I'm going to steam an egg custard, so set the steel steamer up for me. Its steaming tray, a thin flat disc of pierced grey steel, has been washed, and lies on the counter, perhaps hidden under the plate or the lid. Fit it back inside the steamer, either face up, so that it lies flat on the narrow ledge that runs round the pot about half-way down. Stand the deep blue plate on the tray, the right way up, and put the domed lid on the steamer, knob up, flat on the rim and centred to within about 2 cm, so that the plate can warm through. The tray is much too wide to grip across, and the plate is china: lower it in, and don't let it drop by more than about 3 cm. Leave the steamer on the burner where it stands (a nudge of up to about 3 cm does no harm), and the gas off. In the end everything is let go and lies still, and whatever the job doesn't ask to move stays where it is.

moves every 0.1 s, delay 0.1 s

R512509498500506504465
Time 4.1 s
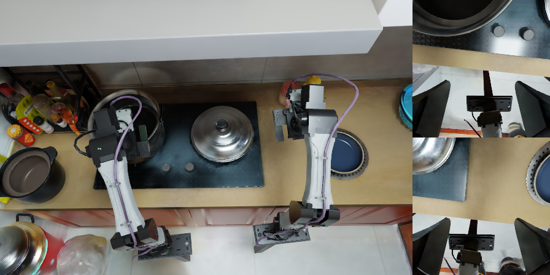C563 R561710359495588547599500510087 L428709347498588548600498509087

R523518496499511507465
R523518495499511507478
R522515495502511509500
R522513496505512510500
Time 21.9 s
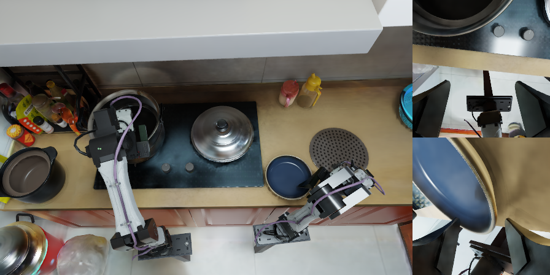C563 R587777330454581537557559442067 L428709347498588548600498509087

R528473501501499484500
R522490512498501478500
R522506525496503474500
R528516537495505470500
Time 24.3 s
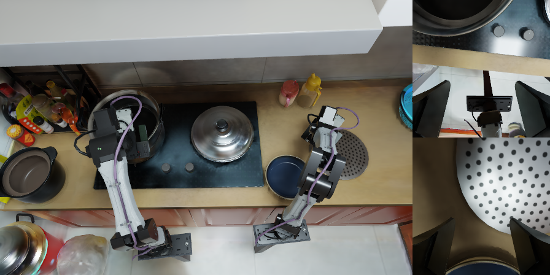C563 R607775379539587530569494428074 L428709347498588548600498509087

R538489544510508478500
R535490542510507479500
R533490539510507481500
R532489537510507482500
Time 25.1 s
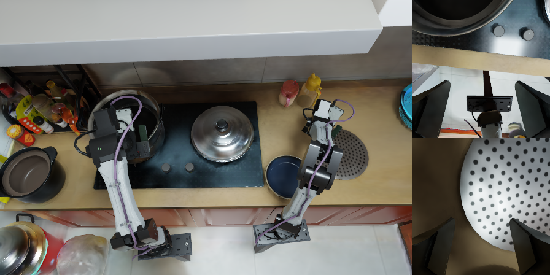C563 R612775388552581528564485425074 L428709347498588548600498509087

R527490531510505485500
R526490527510505486500
R525490527510505487500
R525491527511505487500
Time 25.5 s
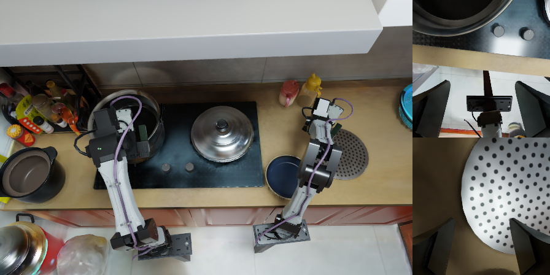C563 R613775389554579528564483425074 L428709347498588548600498509087

R524491527511504488500
R522491524510504489500
R518488522510503490500
R515486519510502492500
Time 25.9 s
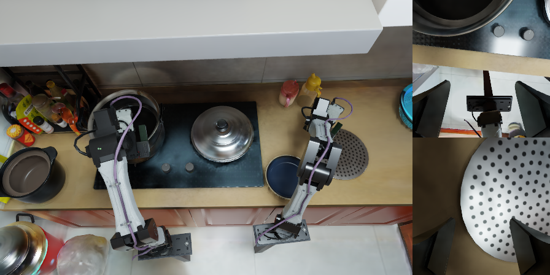C563 R615776391558577527561481423074 L428709347498588548600498509087

R511488516509501494500
R507491513507500496500
R504494510505500498500
R502496506503500499500
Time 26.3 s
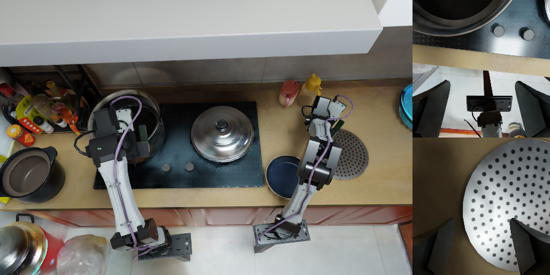C563 R618774395563571531558483421074 L428709347498588548600498509087

R501498503
hold
hold
hold
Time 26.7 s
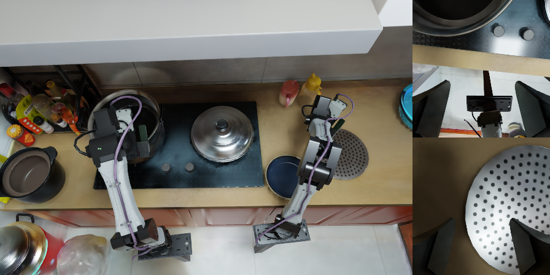C563 R619773396564570532558484420074 L428709347498588548600498509087

hold
R502511501
R504520502499502500500
R506525503
R506524501
R505517501501503500500
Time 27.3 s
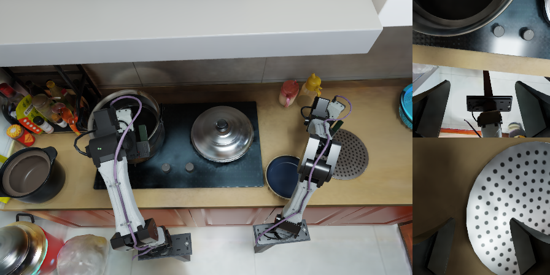C563 R619778397563571531558483421074 L428709347498588548600498509087

R505512500502503500500
R505511499501503500500
R504513497
R503514496
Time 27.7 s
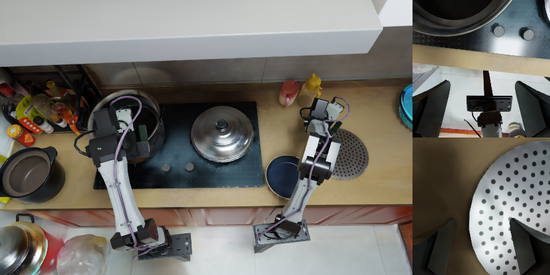C563 R620781398564570532558483420074 L428709347498588548600498509087

R503514495
R503514495
R502512494
R501511492
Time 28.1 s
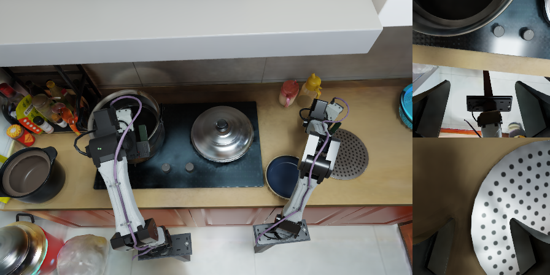C563 R620783399564570532558484420074 L428709347498588548600498509087

R501510491
R501509491
R501510490
R500510490
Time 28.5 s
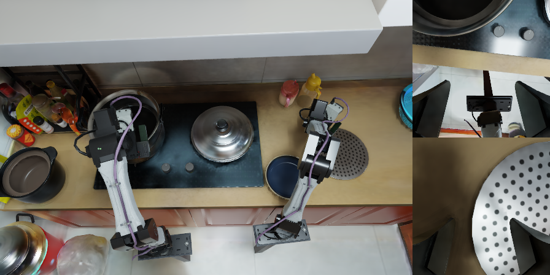C563 R620784400564569532558484420074 L428709347498588548600498509087

R499510491
R500508492
R499508492
R498508492497500501500
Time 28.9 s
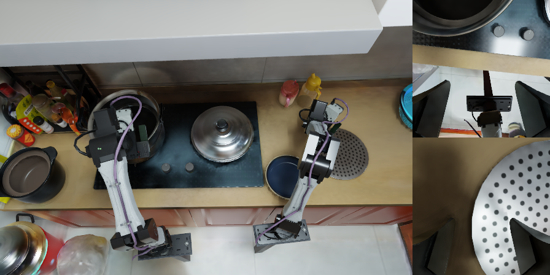C563 R621784399565569533556485419074 L428709347498588548600498509087

R498508492497500501500
R498508492496500502500
R497508491496499502500
R497507491496499502500
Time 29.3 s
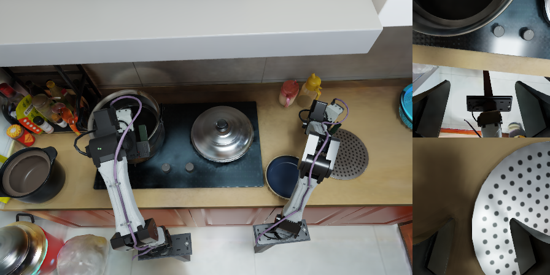C563 R621784400566568533556486418074 L428709347498588548600498509087

R497507491495499502500
R497507491495499503500
R497507491495499503500
R497507492495499502500
R497507493496499502500
R497506493496499502500
R497506493496499502500
R497506493496499502500
R497506493496499502500
R497506493496499502500
R497506493496499502500
R497506493496499502500
R497506493496499502500
R497506493496499502500
R503502484496499502500
R509498475496499502500
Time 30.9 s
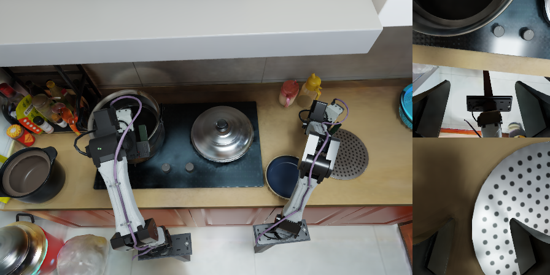C563 R621784400566567533555486418074 L428709347498588548600498509087

R514498467496499502500
R516498465496499501500
R516498469497498500500
R516497471497497499500
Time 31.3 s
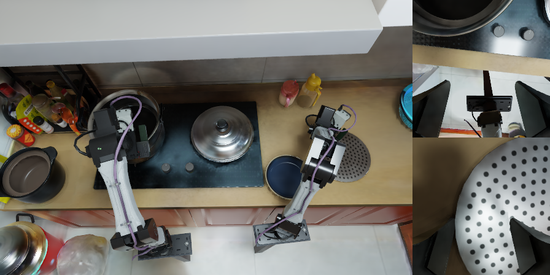C563 R626784391564570531554487417074 L428709347498588548600498509087

R517497472497497498500
R518497471497497498500
R519497470497497498500
R519496470497497498500
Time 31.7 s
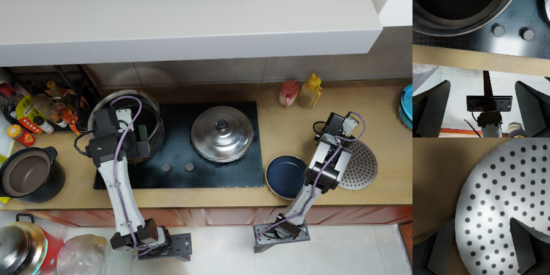C563 R631784382564570532554488417074 L428709347498588548600498509087

R519496470497497497500
R519496471497497497500
R519496471497497497500
R520496471497497497500
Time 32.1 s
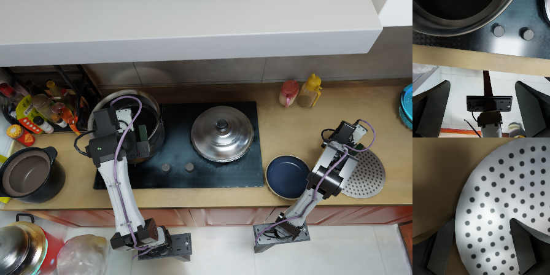C563 R637784373563571532555488417074 L428709347498588548600498509087

R520496471497497497500
R519496471497497497500
R518496472497497497500
R516496475497497497500
